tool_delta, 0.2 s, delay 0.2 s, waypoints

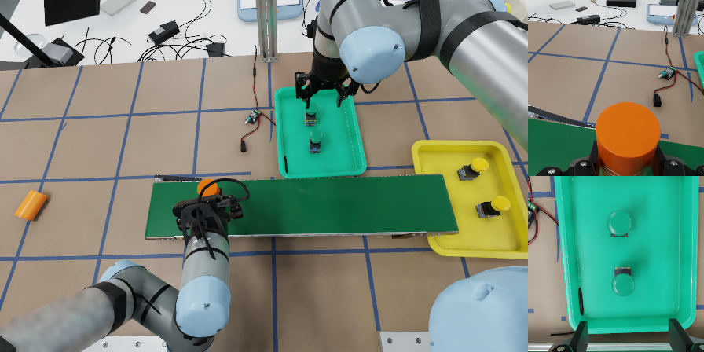R 110 571 447, 0 100 0, 100 0 2, 71. L -161 627 236, -16 57 80, 98 0 20, 46. Camera 792, -5 91 41, 100 6 0

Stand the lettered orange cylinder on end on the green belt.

R500500500500500500500 L485500511500499499460
